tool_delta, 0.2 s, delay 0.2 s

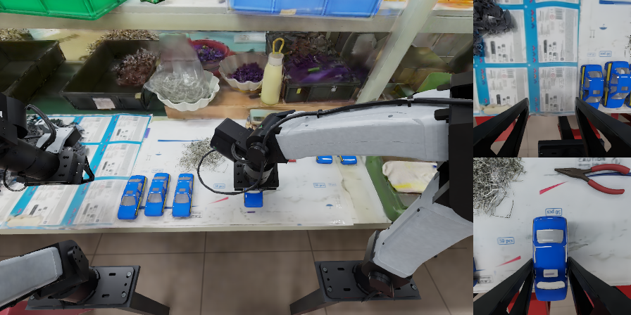R 52 492 316, 1 95 32, 100 -2 1, 51. L -385 448 299, 1 94 33, 100 -2 3, 69. Camera 552, 1 77 63, 100 -2 0

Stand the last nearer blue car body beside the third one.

R502428490502504500475 L495548509500500500501
